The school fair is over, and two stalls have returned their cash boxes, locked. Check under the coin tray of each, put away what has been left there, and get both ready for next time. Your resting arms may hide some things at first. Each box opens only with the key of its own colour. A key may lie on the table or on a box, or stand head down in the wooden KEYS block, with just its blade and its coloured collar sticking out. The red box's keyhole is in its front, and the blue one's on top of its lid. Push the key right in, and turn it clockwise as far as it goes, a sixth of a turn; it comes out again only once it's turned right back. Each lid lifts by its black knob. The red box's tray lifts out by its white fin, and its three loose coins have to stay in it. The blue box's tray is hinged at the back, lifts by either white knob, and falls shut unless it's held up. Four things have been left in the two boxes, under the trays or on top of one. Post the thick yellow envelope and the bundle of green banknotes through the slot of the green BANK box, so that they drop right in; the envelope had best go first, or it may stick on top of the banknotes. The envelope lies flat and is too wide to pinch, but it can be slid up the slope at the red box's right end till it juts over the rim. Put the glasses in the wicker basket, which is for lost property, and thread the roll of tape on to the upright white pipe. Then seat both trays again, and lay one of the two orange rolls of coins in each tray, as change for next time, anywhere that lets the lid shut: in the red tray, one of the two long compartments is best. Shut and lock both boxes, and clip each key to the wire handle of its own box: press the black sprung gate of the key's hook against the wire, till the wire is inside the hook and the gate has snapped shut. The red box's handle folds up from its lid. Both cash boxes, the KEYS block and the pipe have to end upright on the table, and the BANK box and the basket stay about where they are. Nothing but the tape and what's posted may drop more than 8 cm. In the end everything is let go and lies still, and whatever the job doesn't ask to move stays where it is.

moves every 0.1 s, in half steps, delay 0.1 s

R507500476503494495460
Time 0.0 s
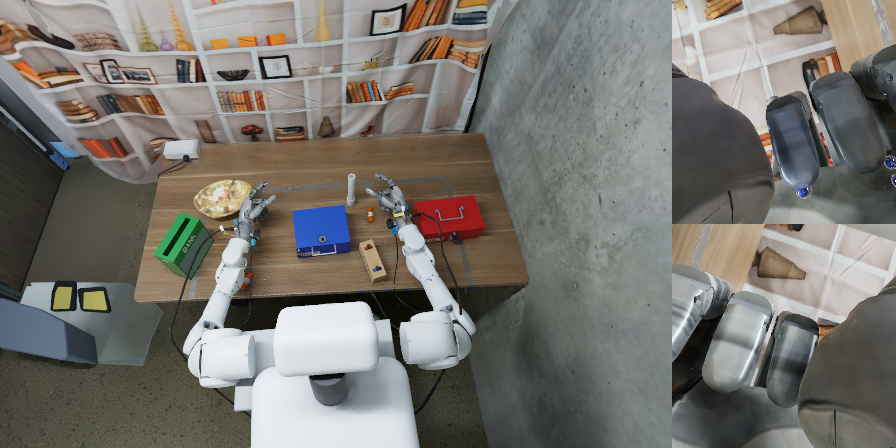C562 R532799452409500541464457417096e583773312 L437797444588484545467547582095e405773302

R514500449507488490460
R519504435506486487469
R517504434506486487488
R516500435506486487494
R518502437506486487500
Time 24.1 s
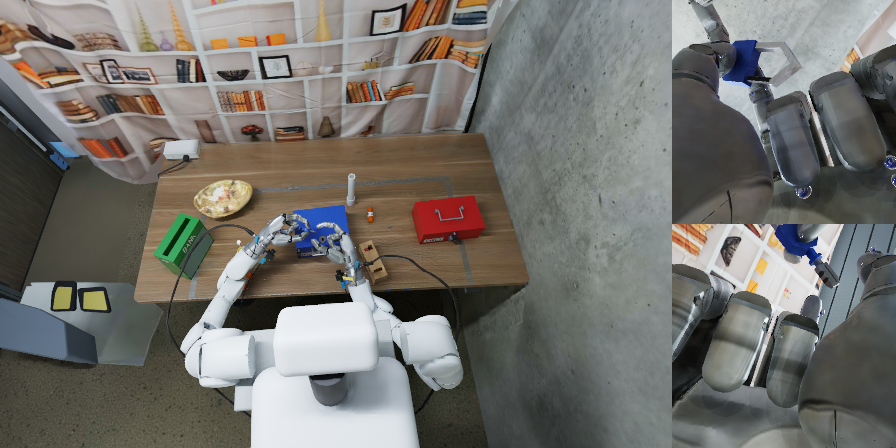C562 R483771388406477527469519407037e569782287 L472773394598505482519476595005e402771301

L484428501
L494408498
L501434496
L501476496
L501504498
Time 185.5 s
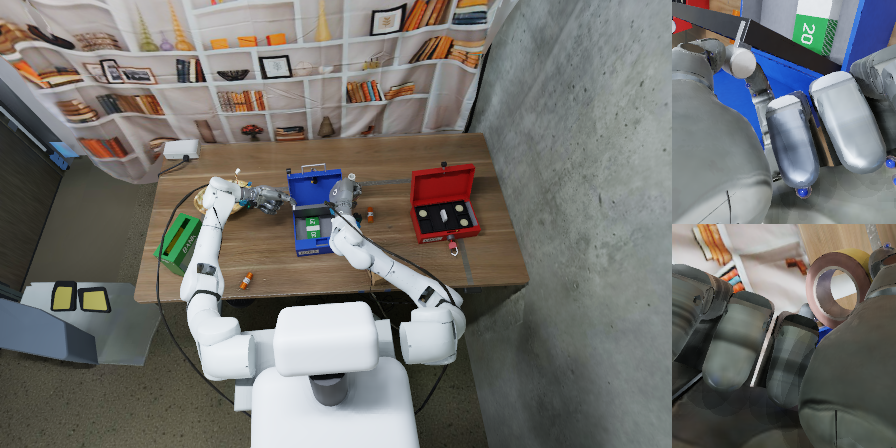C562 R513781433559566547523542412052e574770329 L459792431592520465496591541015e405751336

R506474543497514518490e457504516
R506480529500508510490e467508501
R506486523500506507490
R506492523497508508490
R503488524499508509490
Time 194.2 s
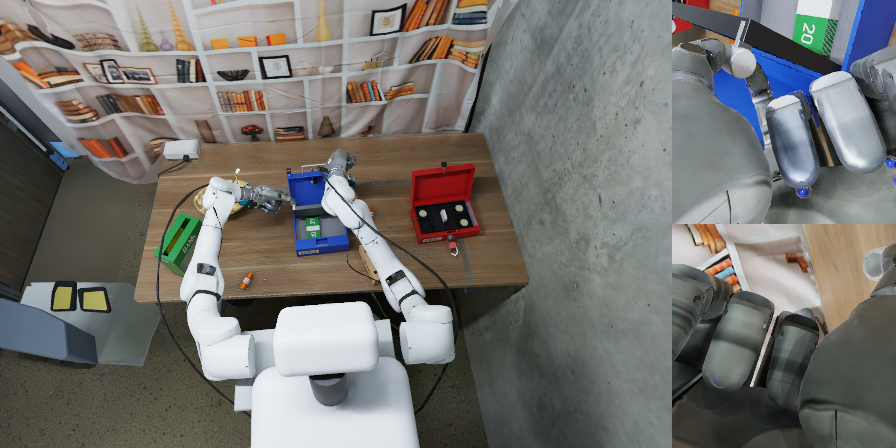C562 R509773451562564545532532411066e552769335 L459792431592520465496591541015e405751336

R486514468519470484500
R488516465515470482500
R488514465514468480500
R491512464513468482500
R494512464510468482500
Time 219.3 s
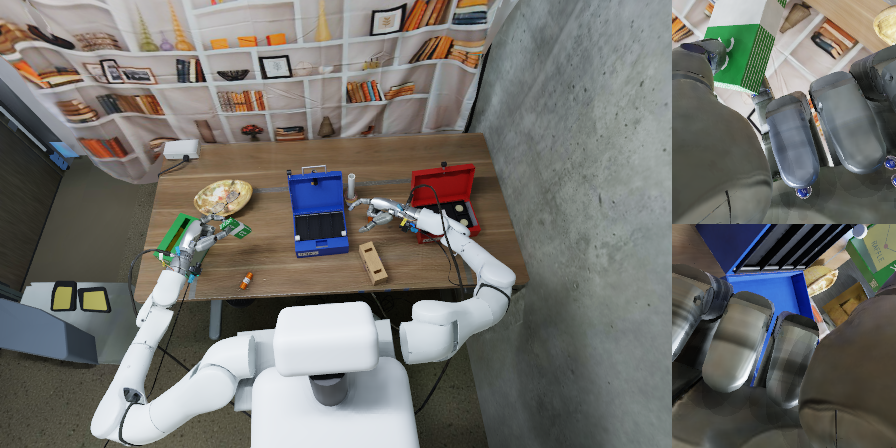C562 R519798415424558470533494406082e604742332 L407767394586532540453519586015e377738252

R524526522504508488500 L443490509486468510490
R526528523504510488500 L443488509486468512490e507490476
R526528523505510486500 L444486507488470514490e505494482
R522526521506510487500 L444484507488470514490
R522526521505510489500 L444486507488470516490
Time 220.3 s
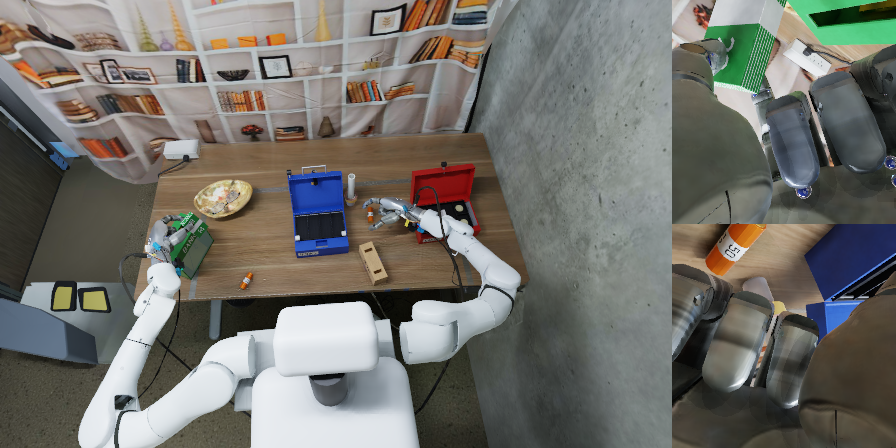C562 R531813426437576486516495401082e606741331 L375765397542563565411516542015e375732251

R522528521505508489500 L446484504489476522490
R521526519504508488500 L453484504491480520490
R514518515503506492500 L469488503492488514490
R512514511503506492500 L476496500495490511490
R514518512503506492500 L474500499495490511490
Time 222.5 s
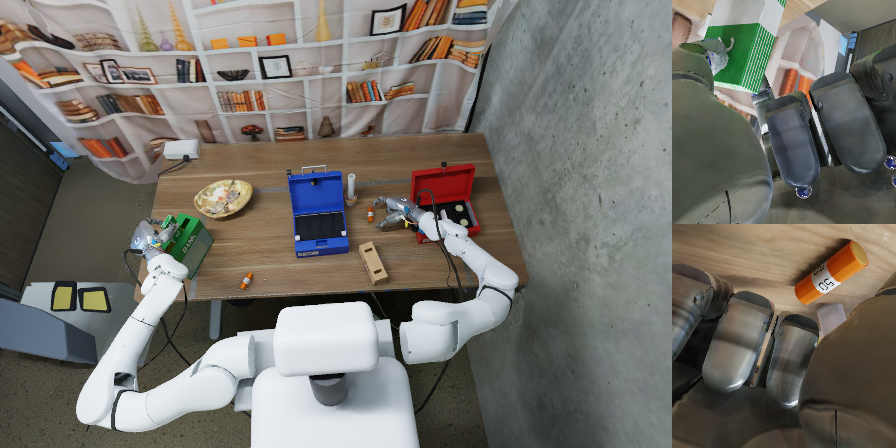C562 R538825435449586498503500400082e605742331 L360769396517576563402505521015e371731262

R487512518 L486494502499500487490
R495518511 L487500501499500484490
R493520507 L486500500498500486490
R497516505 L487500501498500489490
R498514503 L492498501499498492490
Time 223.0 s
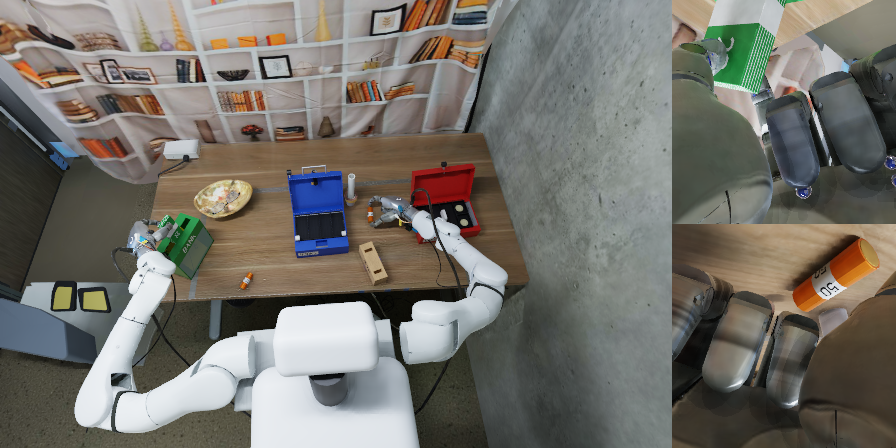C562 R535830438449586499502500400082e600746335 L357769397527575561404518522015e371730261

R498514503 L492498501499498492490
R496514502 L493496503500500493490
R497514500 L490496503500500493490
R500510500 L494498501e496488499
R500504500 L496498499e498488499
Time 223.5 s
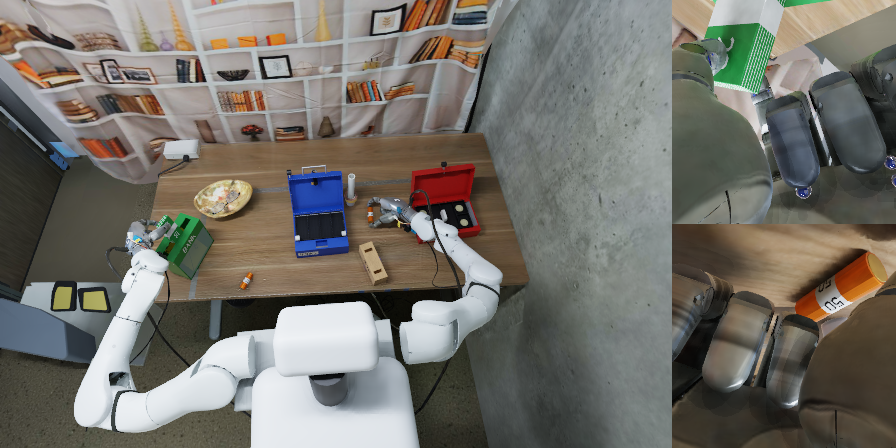C562 R534833439450586499502500400082e598748336 L356770397532573560405524521015e371729261

L497496500
L497496500
L499496502
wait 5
L499502502
L495506504
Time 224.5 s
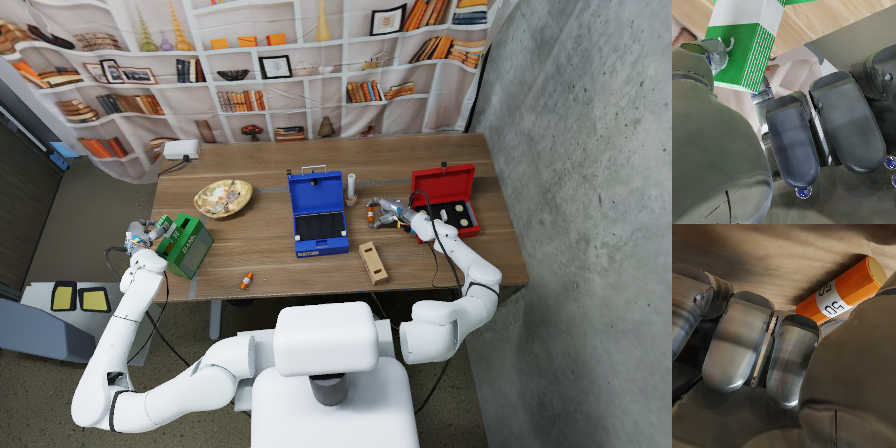C562 R534833439449586499502500400082e598748336 L356769397532573560405524521015e371728261

L493510503
L492512501
L494514501
L494514501
L497516500
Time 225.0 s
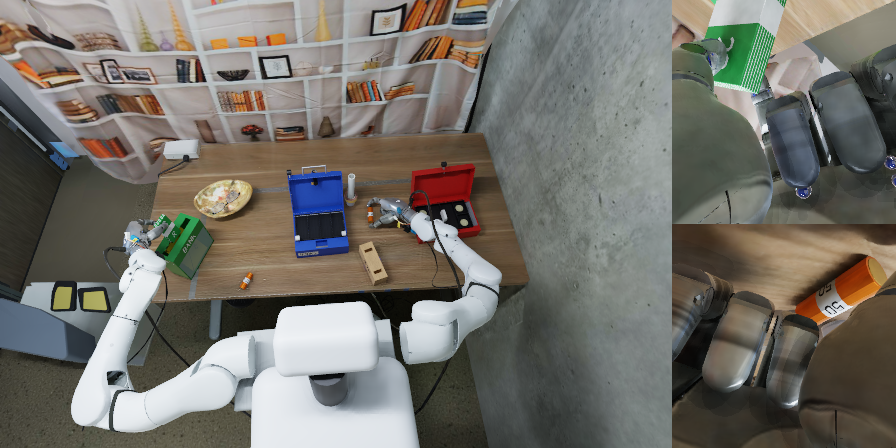C562 R534833439449586499502500400082e598748336 L354770398532573561405523521015e371728262

L497520498
L500500500500500500490
L500500500
L500496503
hold
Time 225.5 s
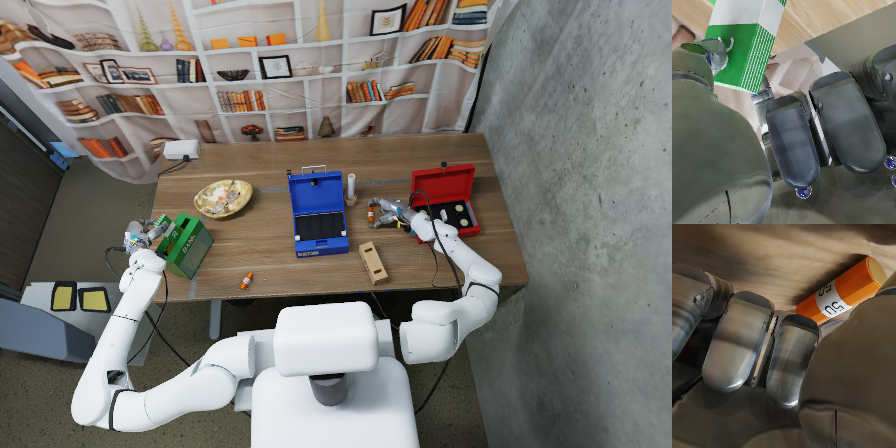C562 R534833439449586499502500400082e598748336 L354771398532573561405523521014e371728262

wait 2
L503500500
L506502499
L504504498
L501508498
L501510498
L501514498
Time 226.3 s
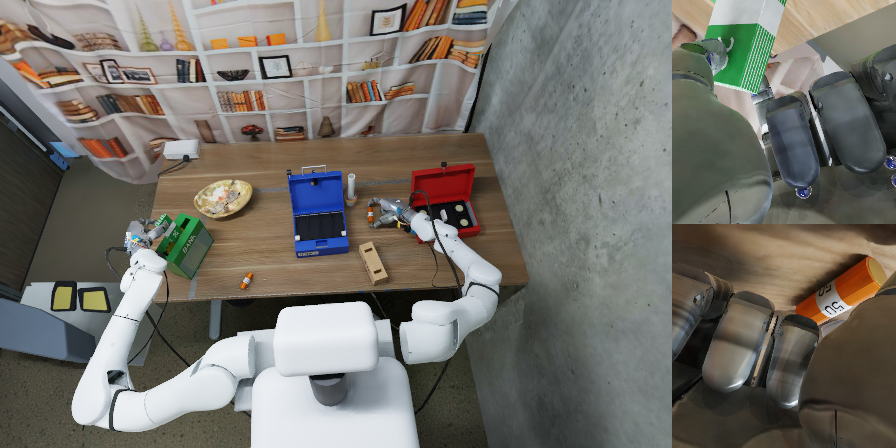C562 R534833439449586499502500400082e598748336 L354771399532573561405523521014e371728262

L501516496
L502518494
L502518494
L503520495
L505524493
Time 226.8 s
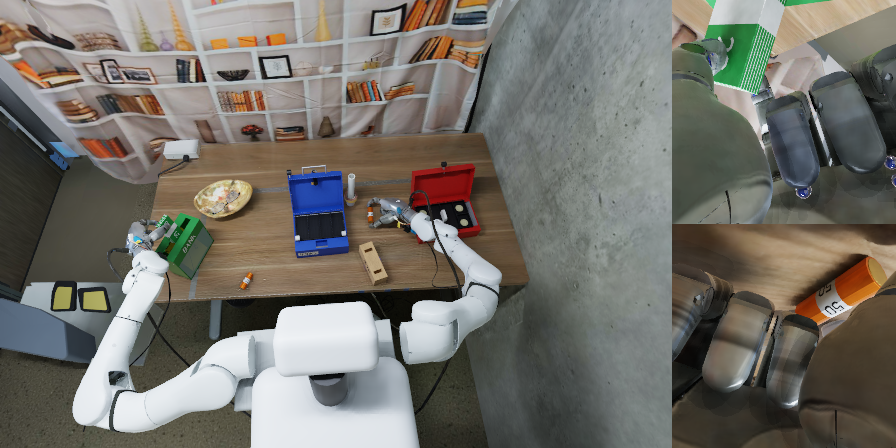C562 R534833439449586499502500400082e598748336 L354773399531572562405522522014e371729261

L506528492
L506526492
L506524492
L503522492
L505522493
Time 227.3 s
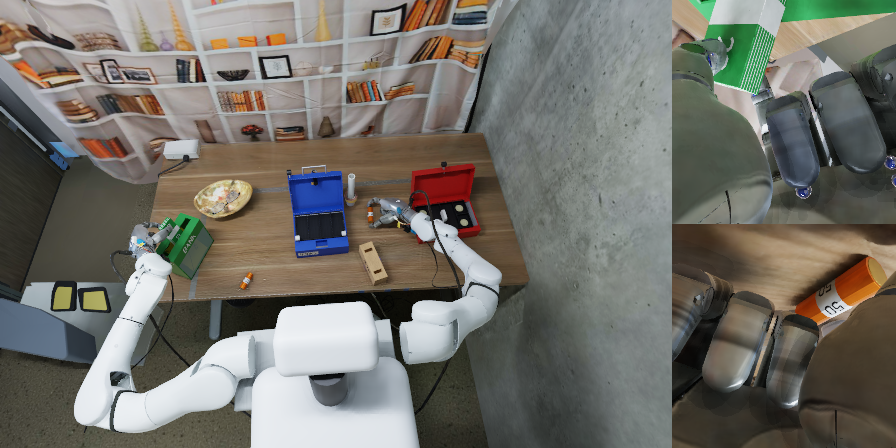C562 R534833439449586499502500400082e598748336 L355776398531572562405523522014e371730261

L505524493
L505522493
L502516494
L501510496
L501506496
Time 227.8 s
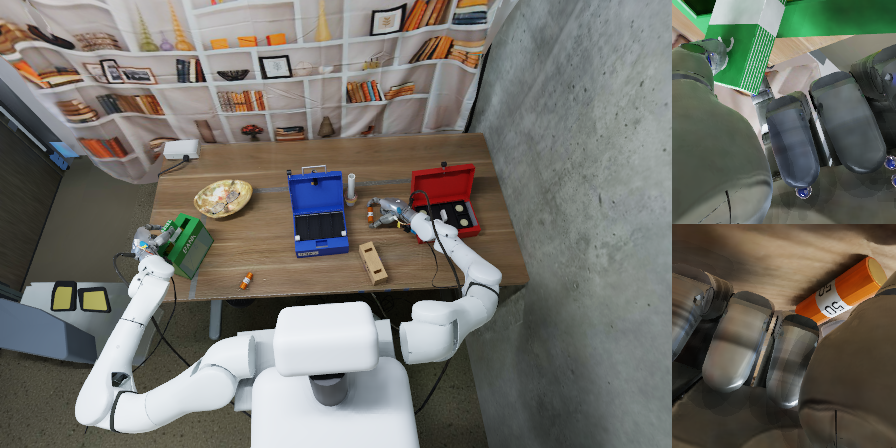C562 R534833439449586499502500400082e598748336 L356779398531572562405523522014e371730261

L501506496
L501506496
L501506496
L501506496
L500504497
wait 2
R500500500500500500460
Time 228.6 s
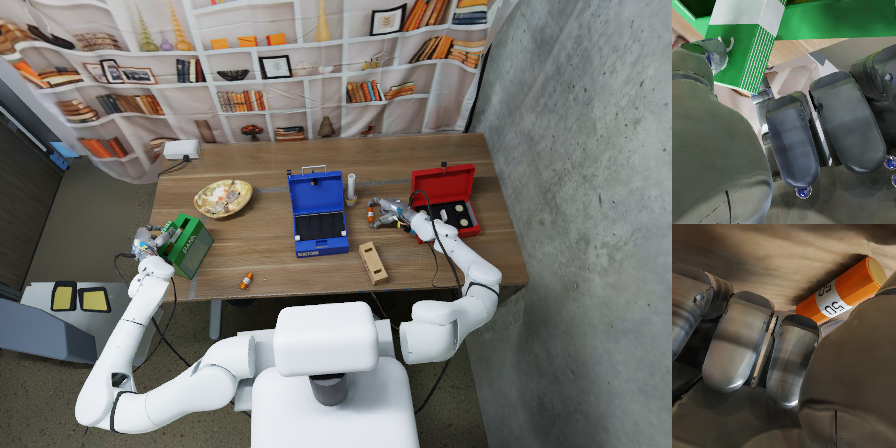C562 R534833439449586499502500400082e598748336 L356780397531572561405523521014e371730261

R500500500500500500460
R500502500500500500460
R500502500500502500460
R500500500498502499460
R500500500498500499460
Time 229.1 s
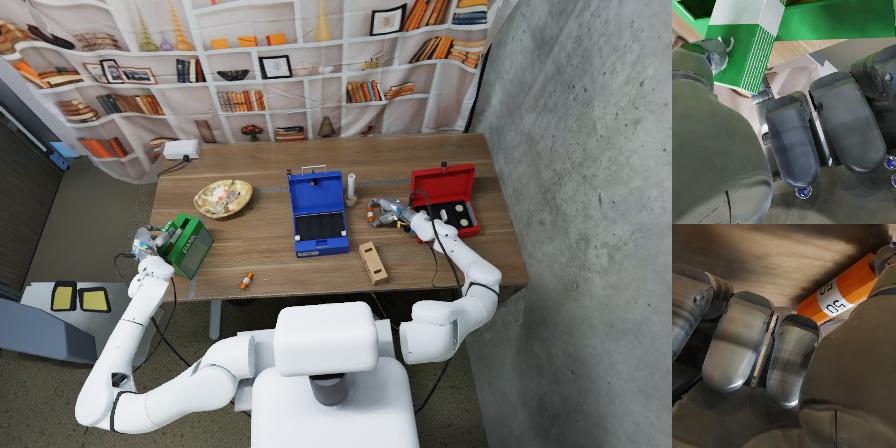C562 R534833439449586499502500400061e598748336 L356780397532573561405523521014e371730261

hold
hold
hold
hold
R503474500 L500500500500500500540
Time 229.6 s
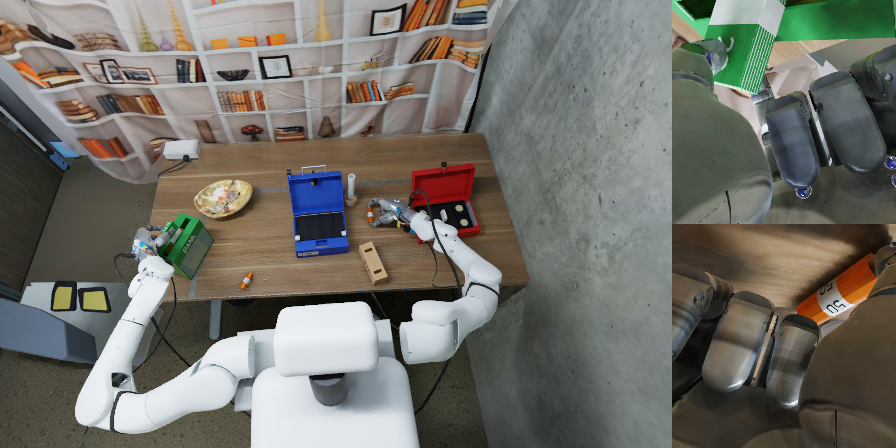C562 R534833439450586499502499400061e598748335 L356780397532573561405523521014e371730261

R507450497501498498490 L500500500500500500540
R510436500504494498490 L502500501500500500540
R508438499505492496490 L502496504502500501537
R517450497505492493490 L498466496502502501528
R520458497503490492490 L495436489502502501512
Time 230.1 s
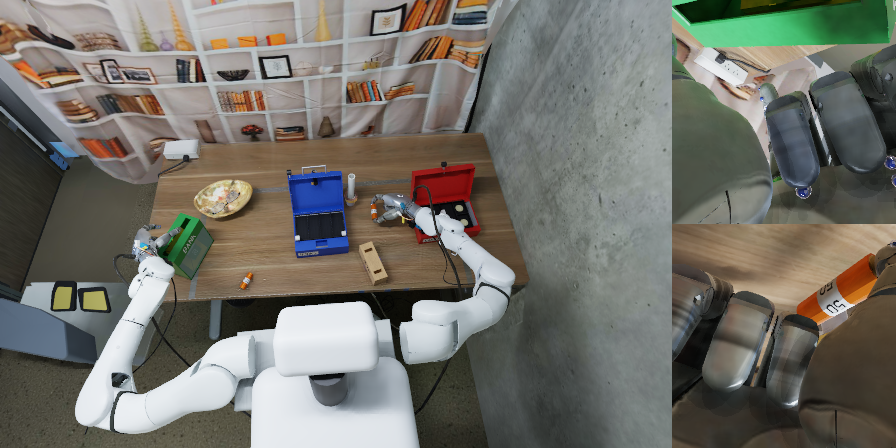C562 R538823437453588498505500400061e604742333 L356780396532573560405524521076e372730260

R514470498503492495490 L492432490
R521470498505490493490 L496454478502504501500
R529470494504488491490 L502474460498510499500
R539466496505486489490 L503494443498516499500
R541466497505486489490 L505506440498518499500
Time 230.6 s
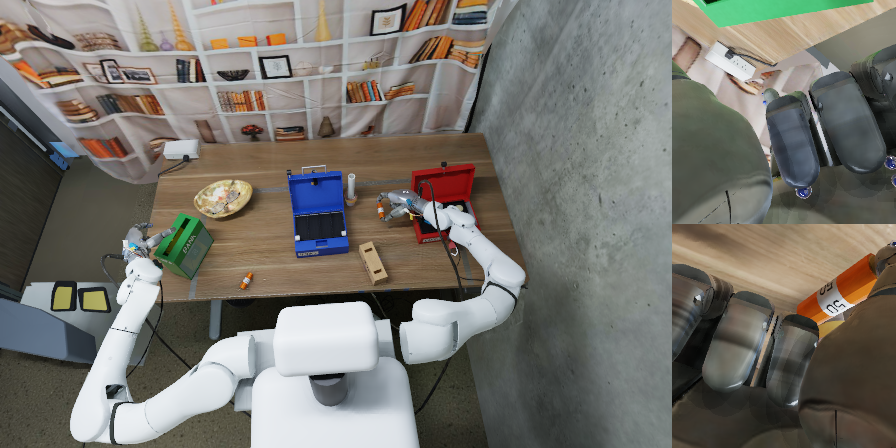C562 R545816435462592495516502401061e608736332 L356770389536573558407524528082e374727251

R541470497505486489490 L507522434496520499500
R544474499505486489490 L508522437496522499500
R544476499506486487490 L509524438496522499500e531490439
R547476499506488487490 L505526437497522500500e532494444
R547476499505488489490 L509526438498524499500
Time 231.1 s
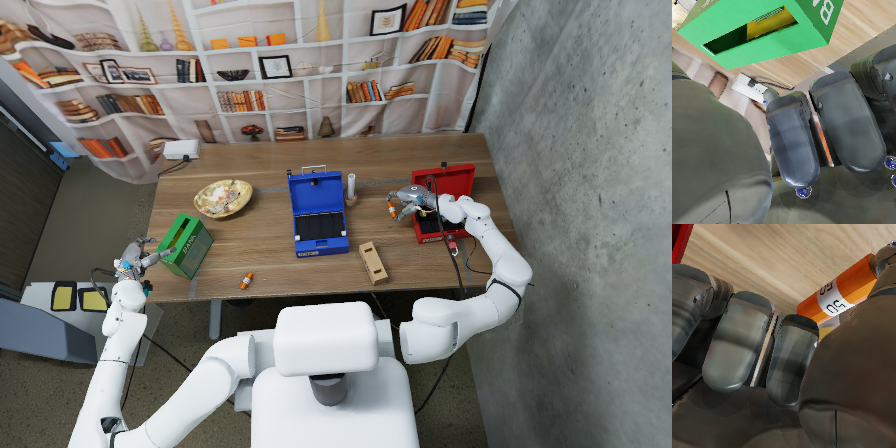C562 R555812433472596495528503404061e610732333 L358775376546575548414525544082e379724237

R546478501505488489490 L512530438497528498500
R548480502506490487490 L511530439497530498500
R547478503505490489490 L509530443498530499500
R547480503505490489490 L512530445500532500500
R548480505505492489490 L515532447500536500500
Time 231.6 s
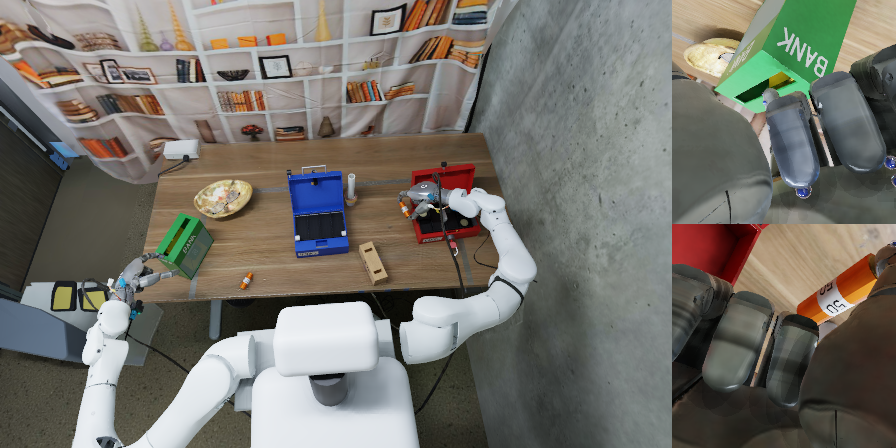C562 R566809432483599496538503408061e610728334 L363781362558575533429526566082e383721230

R545480505507494490490 L518532454501536498500e495522514
R547480506507494490490 L518530461501536498500e491528523
R547482506506494492490 L522524472503536500500
R546482508505496493490 L523522477504536501500
R546484508505498493490 L524524483504536501500
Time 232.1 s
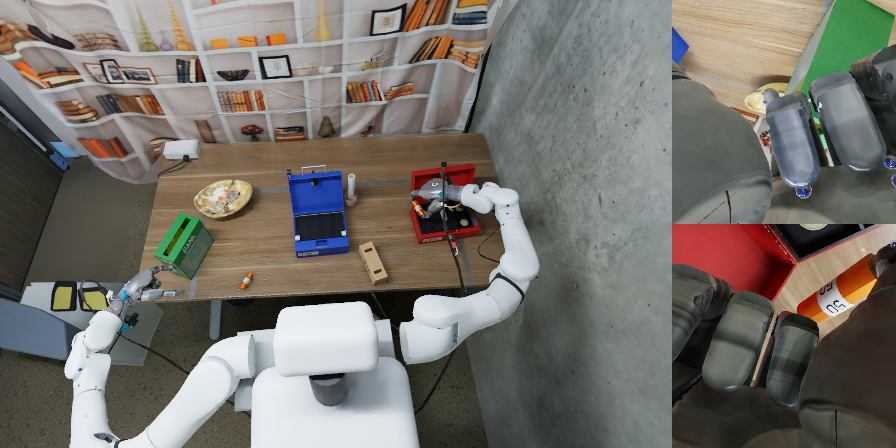C562 R578806432493600499544502410061e610726335 L370788351566574513455525585082e381725234

R546484508505500493490 L525526486505536503500
R546486508505502493490e500502500 L530526492507536505500
R546486508505504493490e501502498 L532526496507536505500
R546488508505506496490 L535526503508536506500
R545490505504506498490 L536526508510536507500
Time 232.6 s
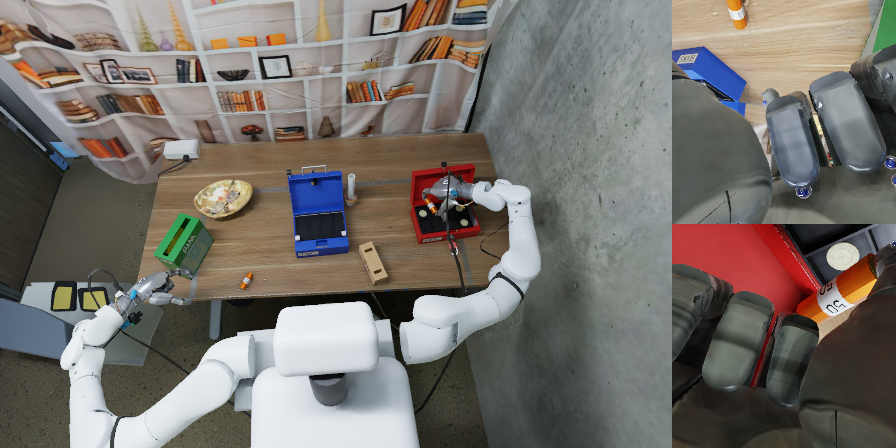C562 R591804434501600503543502410061e611725335 L378794348564577494487519597082e376731248

R549496503501512498490 L538528515512534511500
R548496505501516498490 L539528518512534514500e495536555
R547504499500518500490 L542524524514532515500e500538549
R541512494497518500490 L544522531516530516500
R539518493496520502490 L548522536517528517500
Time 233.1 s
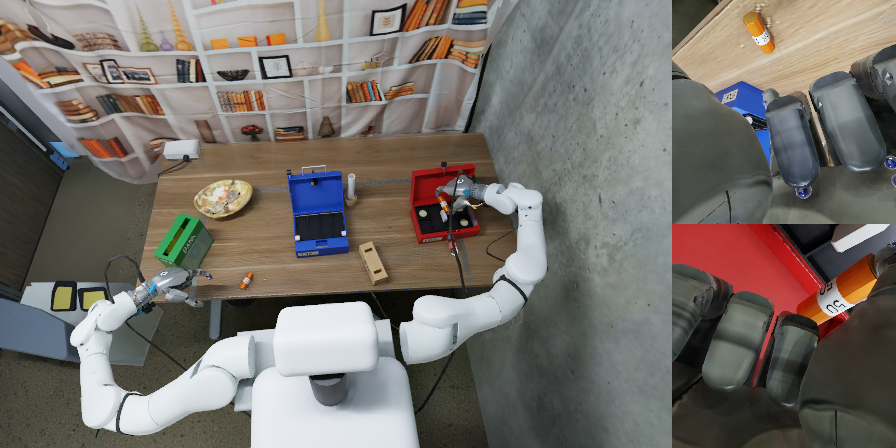C562 R603804434502600503531502405061e612724332 L388803351549586484514510598082e374738260

R536522494496520502490 L550522537518528520500
R527530492496516502490 L550522540517524522500
R517534493498512503490 L551520543518522523500
R511534495499508502490 L552524541519520525500
R508534496499506502490 L552524541519516525500
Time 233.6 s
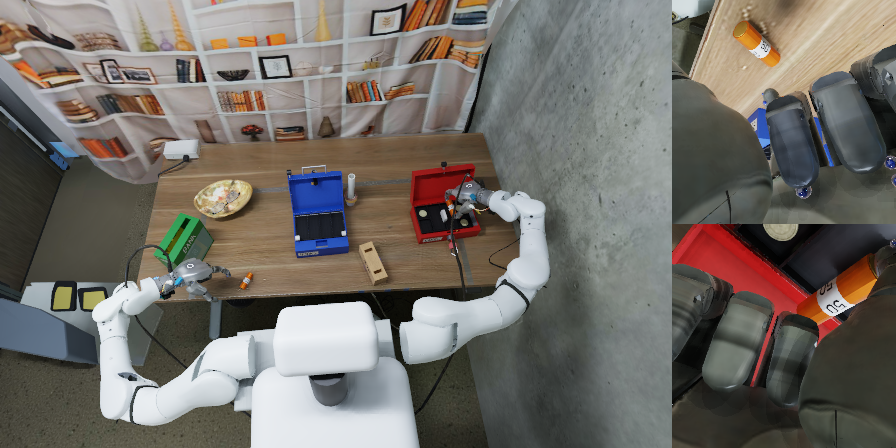C562 R610810433500600500518500402061e613726330 L398812358525596487533504594082e377746265

R501520498 L534508529512510514500
R501516498 L529506525512506511500e502504497
R500516500e493518500 L524518524510506517500e503502495
R498518499e493520500 L533522516508508516500
R499508502 L525510510505506506500
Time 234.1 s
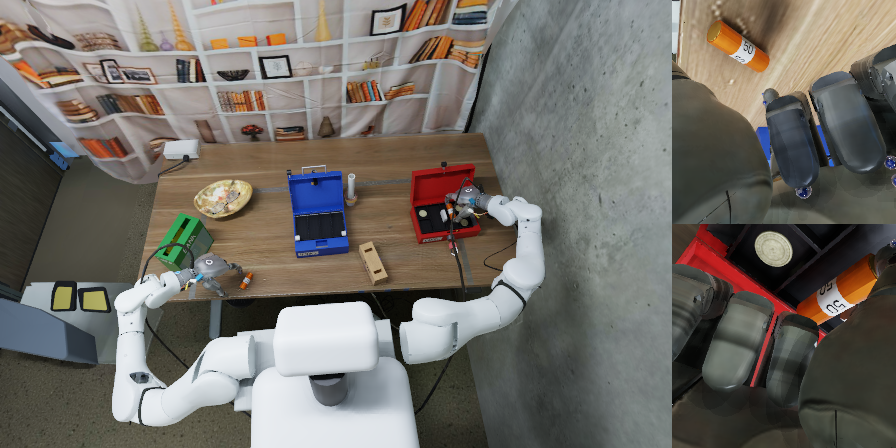C562 R611816432500600500517499401061e612729331 L404817363511599494538502592082e380751264

R500502503 L519506511505502503500
R499504502 L512510511504502508500
R496506502 L516512509504502508500
R497506500 L515508510505502506500
R497506500 L513508509505502503500e501500498
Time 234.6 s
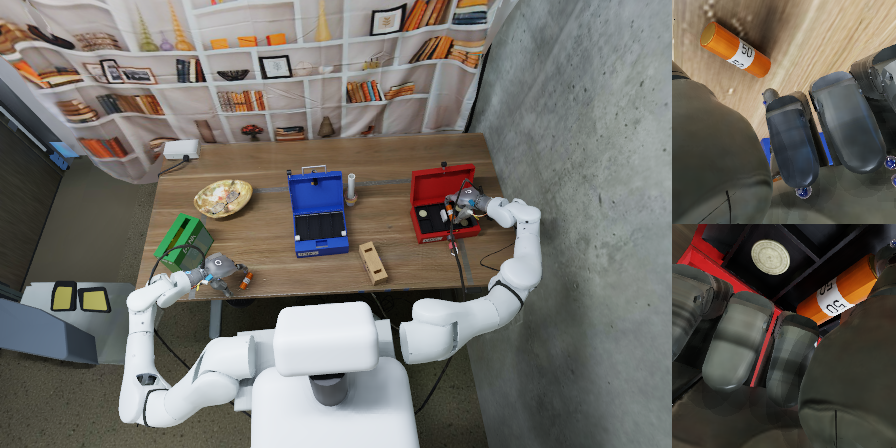C562 R611818432500600500516500401061e611730331 L407821365503600497540502592082e382753263

R497506500 L513506509505502503500e500500500
R497506500 L511510505503502507500
L512508504
L509502501
R496498502 L503500502
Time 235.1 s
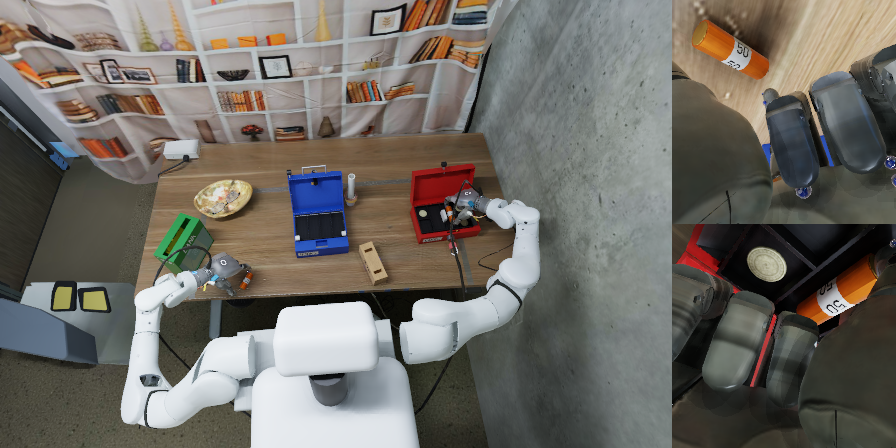C562 R611819432500600500516500401061e610731332 L409823366500600499541501591082e383754263

R496498502
hold
hold
hold
hold
R500500500500502500520 L511508512
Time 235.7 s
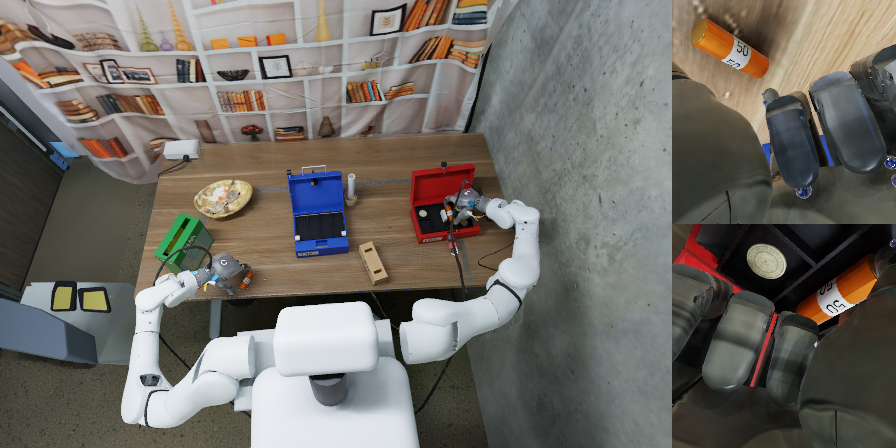C562 R611819432500600500517500401061e610731332 L409823367500600499541501591082e383755264

R500500500500502500520 L520518524
R501502498498500499518 L517514517
R501488498 L510516507
R500474500 L502520504
R502470501 L502522501
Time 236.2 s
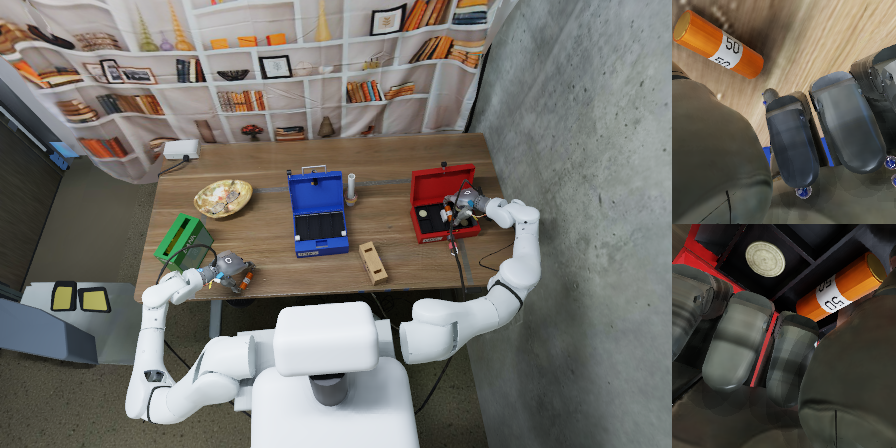C562 R610817432500600500516500401076e611731331 L411826370499600499541501591082e384756266

R500486500 L502512501
R498488499 L503510500
R498486499 L501510498
R500484500 L501514498
R500486500 L500512500
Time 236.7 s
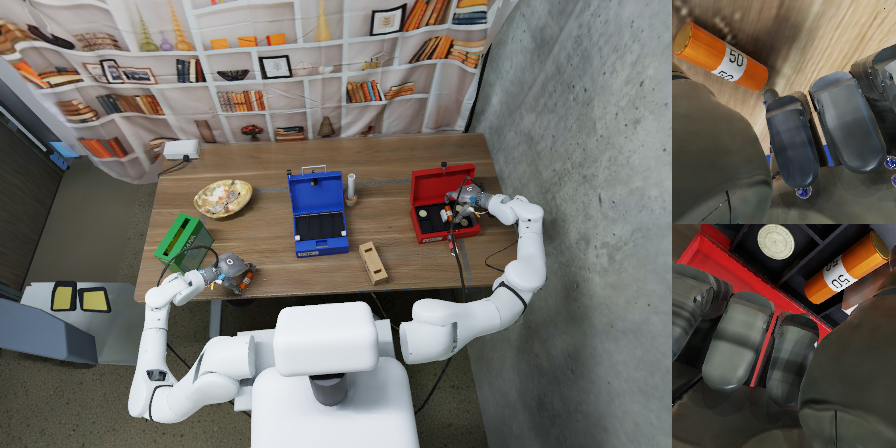C562 R610813433500600500516500401076e613728329 L411830370499600499541501591082e385757266

R501486498 L501512498
R500486500 L501510498
R500492500e500508493 L501506498
Re499510494
hold
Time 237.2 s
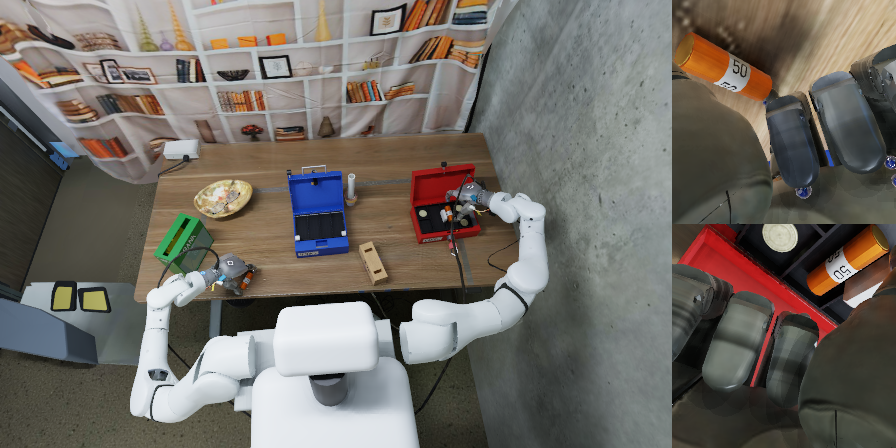C562 R610810432500600500516500401076e613728328 L411832370500600499541501591082e385758267

hold
hold
hold
L500500500500502500460
L500500500500502500460
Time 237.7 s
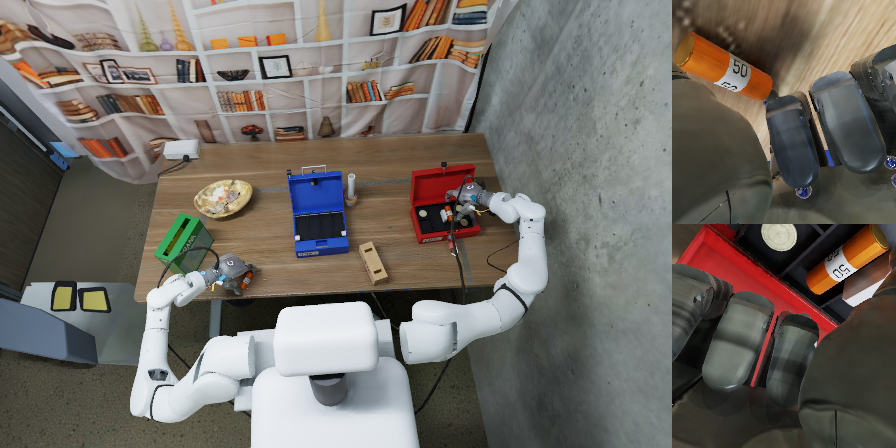C562 R610810433500600500516500401076e613728328 L411832370500600499541501591072e385758267

L499502502500500500460
L500502500500500500460
L500500500500500500460
hold
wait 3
R501472516507514500461 L502464501
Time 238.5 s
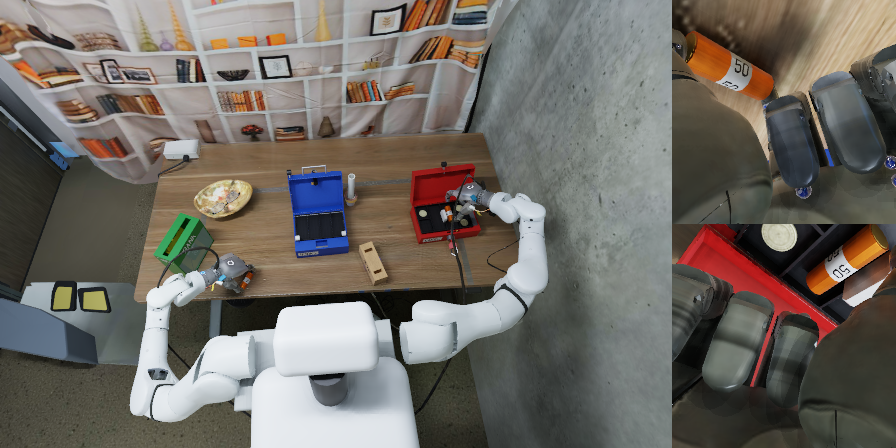C562 R610810432500600500516500401076e615727326 L412832370500600499541501591061e385758267

R502444528514526498461 L504428505500498500490
R492436529517528497484 L511422522504494501490
R472444526519524501500 L520438531506490499490
R469452527519524504500 L535454534505488496490
R470452528521524505500 L538460539507488497490
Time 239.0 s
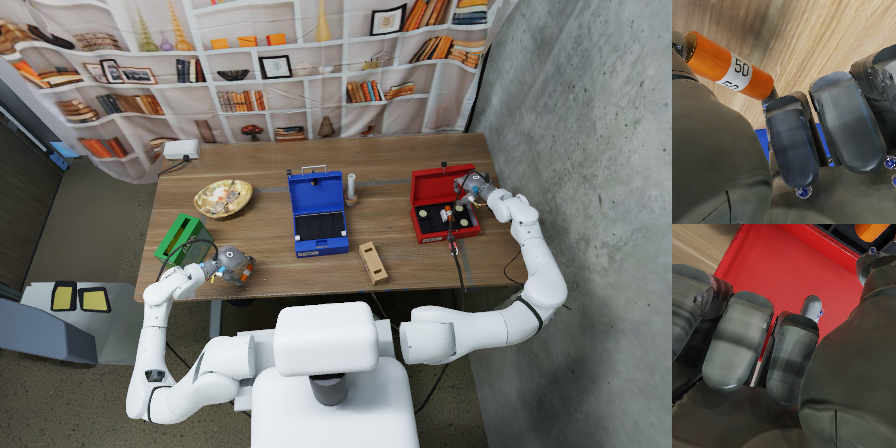C562 R611795441501599515490515402036e620720315 L415818375501600500535499594061e385757266

R470452528524524507500 L545466544506486495490
R470452528525524510500 L550470547507486493490
R468462524525522513500 L550476547506484492490
R468466524525520513500e496554475 L553478547506484492490
R469476520524520514500e490582473 L554480548506484492490
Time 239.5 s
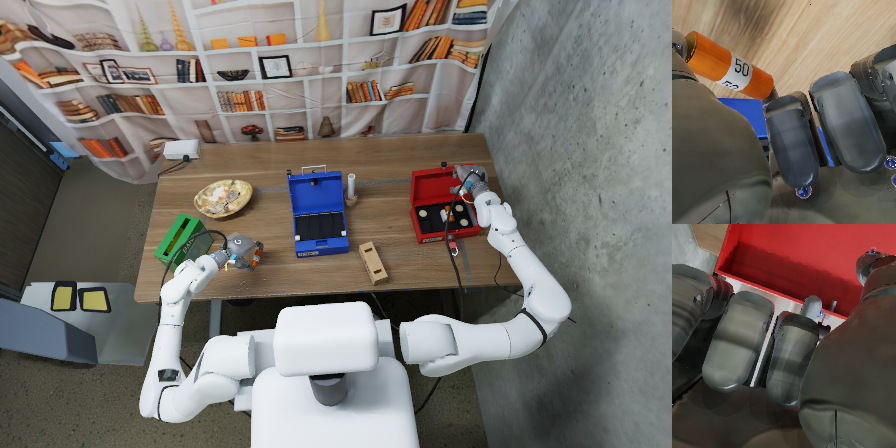C562 R606786447499594534469532410036e620722308 L424812385505600505522494597061e390763267

R469474520525520520500 L557478547505484489490
R472472522526518518500 L558478546504486488490
R472478519525518520500e472580490 L557480545502486490490
R473486518524518522500e467582491 L558480543502486490490
R473488518524518524500 L562480541501486488490
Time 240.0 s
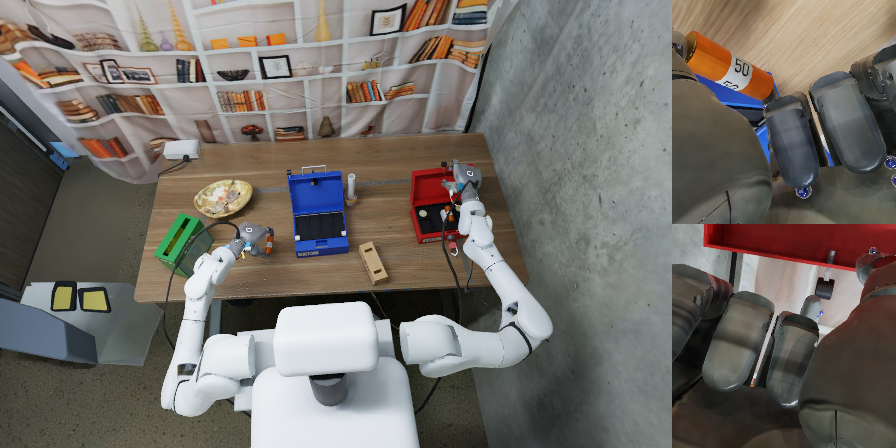C562 R599781452491583555447543427036e615743304 L437809397512599509505491599061e399771273

R476486517524516522500 L564480540499488487490
R475494514523516523500 L566480539498490489490
R479496512522516525500 L565482536497492490490
R480498511522516525500 L568482536497494490490
R486500510520516524500 L568484536497494490490
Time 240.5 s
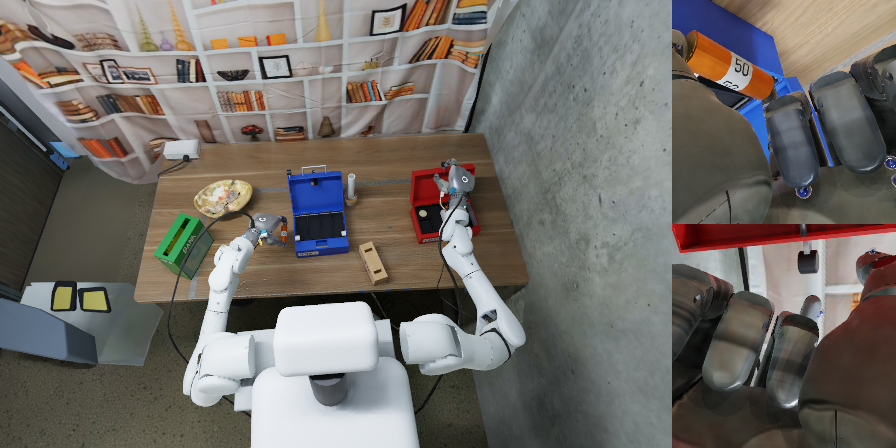C562 R594779455485567572428543445036e605758303 L451805406520598507495494600061e409777281

R487504508519514525500 L566486534496494492490
R490504508519514528500 L566492532495496494490
R490504508519514528500 L567494533496498495490
R493506507518516527500 L567504530496498495490
R494506505518516527500 L564512528496498495490
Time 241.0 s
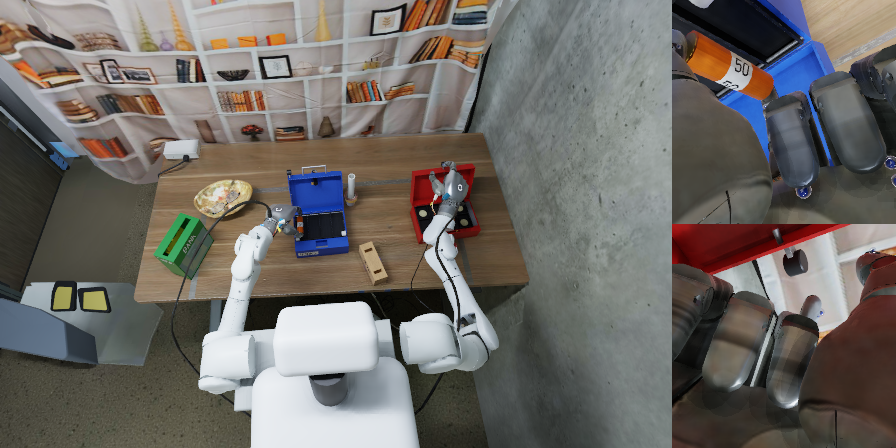C562 R592780456482550584413532462036e592769304 L466805414524597505490498599061e418780291

R495504504510508517500 L540510516
R498504503510508517500 L529516511497500498490
R503500502514512522500 L524522514
R499504502509508519500 L522518511
R503502502508508516500 L513518506
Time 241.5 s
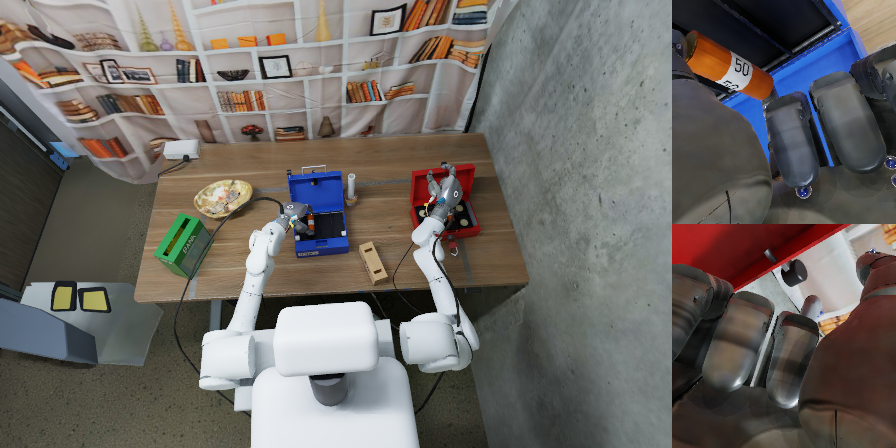C562 R591782457481539590406519472036e583775305 L474810417525597502489501599061e424781295

R506500502512510518500 L504520505
R502504501511510520500 L503522502
R503502500505506511500 L506514499
R503498502504504508500 L504512498
R504498501506506509500 L503512500
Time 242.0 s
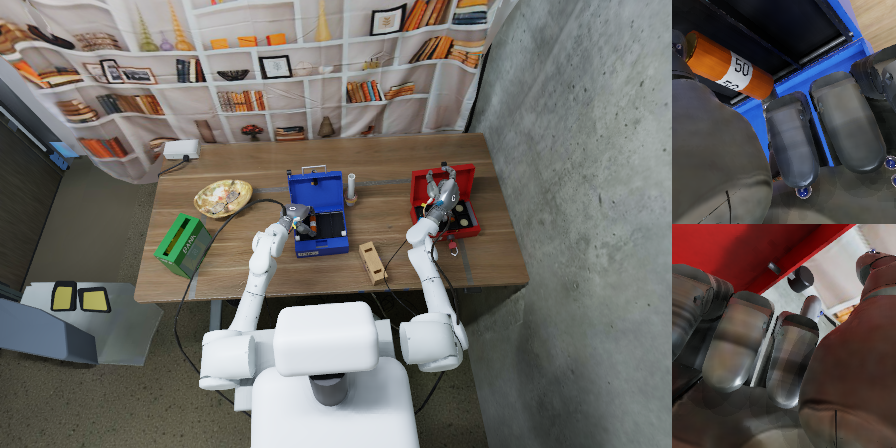C562 R592782457482531593403509479036e577778306 L474813418525597502489500599061e424781295

R503500500506506512500 L501516498
R503500500506506512500 L501516498
R504498501506506512500e463510504 L501516498
R503498502504504508500e466510503 L500512500
R504498501 L500506500
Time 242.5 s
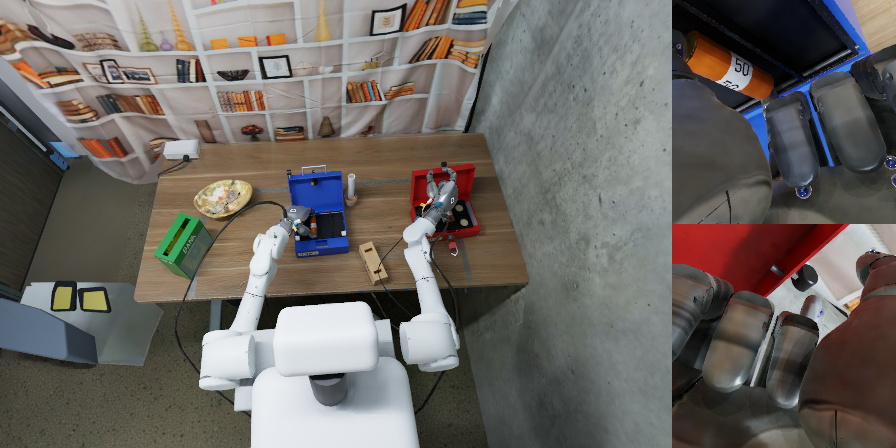C562 R592783456484525595401501483036e572779307 L474817418525597502489501599061e424781294

R506496502 L502500501
hold
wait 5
R520502514
R534504524
R538502522
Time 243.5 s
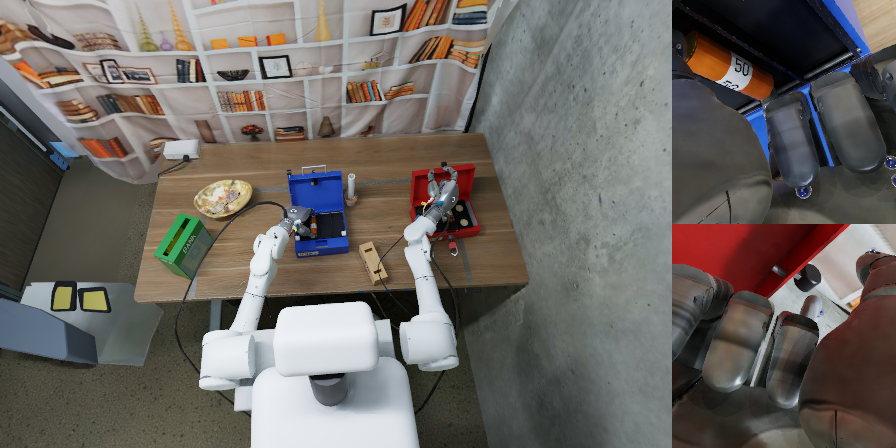C562 R595783459484525596401500483036e571779309 L474817418525597502489500599061e424781294

R527504521
R518506523
R516506523
R510504517
R504504512
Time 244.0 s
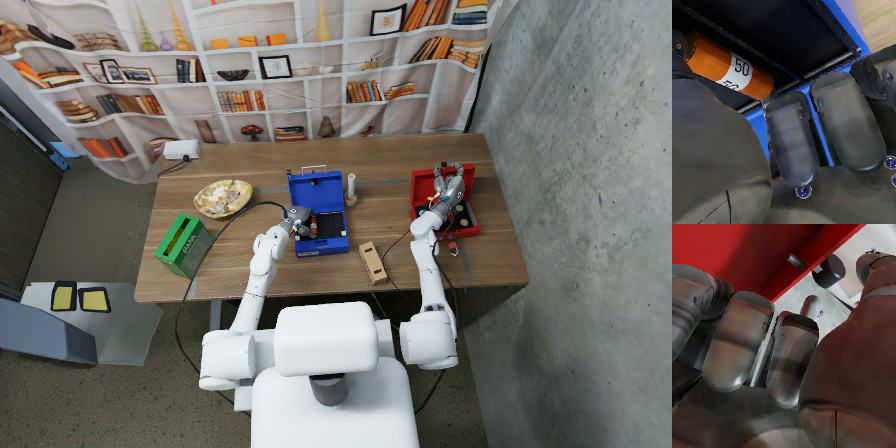C562 R600784464485525596401500484036e572777315 L474817418525597502489500599061e424781294

R498504513
R497504515
R496504517
R494506515
R496504509
